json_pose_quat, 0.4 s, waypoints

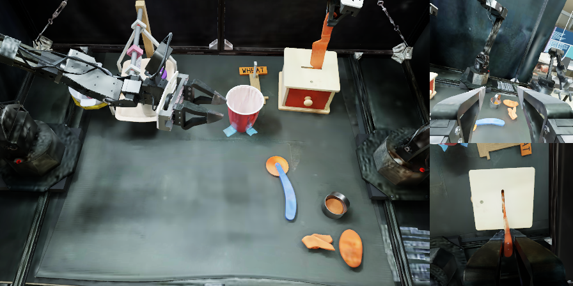R 259 -262 272, 5 18 -98, 99 -11 3, 5. L -21 -2 283, -15 -99 0, -94 15 29, 45. Camera -427 -3 812, 52 1 -85, 3 -100 0
{"right": {"position": [0.259, -0.262, 0.272], "rotation": [0.049, -0.741, -0.665, -0.078], "gripper": 0.005}, "left": {"position": [-0.021, -0.002, 0.283], "rotation": [0.600, 0.534, -0.462, 0.376], "gripper": 0.045}}

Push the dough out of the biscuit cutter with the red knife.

{"right": {"position": [0.261, -0.257, 0.258], "rotation": [0.050, -0.740, -0.668, -0.069], "gripper": 0.000}, "left": {"gripper": 0.044}}
